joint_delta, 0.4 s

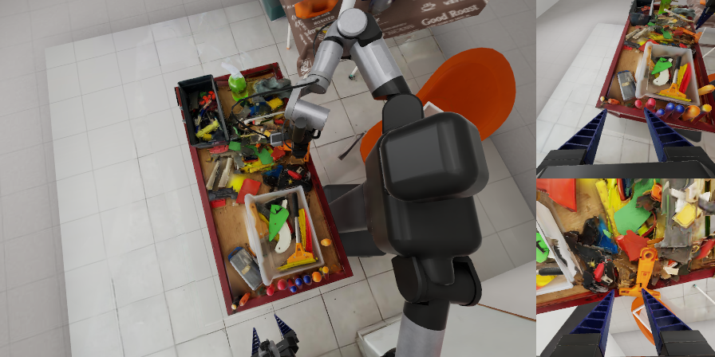R joints -72 -87 66 -134 -90 75 -24, 258 -234 114, 5 5 -100, 1 -100 -5, 51. L joints -15 69 20 -86 107 90 150, 397 354 220, 35 -66 -66, -88 -47 0, 70. Camera 388 120 1060, -1 -25 -97, -100 3 1

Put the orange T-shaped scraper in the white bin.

R585415457491487460511495 L500500500500500500500501
